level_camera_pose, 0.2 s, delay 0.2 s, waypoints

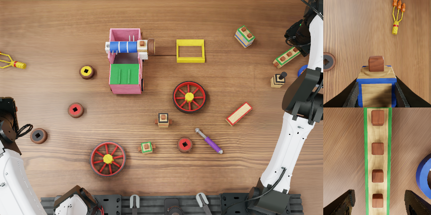R 466 833 501, 22 96 15, 57 0 -82, 53. L -411 669 217, -40 75 52, 0 -57 82, 31. Camera 905, -1 95 32, 100 1 0
R617708375522596515557500418053 L397667304460575552500443582031

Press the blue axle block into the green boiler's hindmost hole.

R617711375521597514557499418053 L397667304460575553500443582000
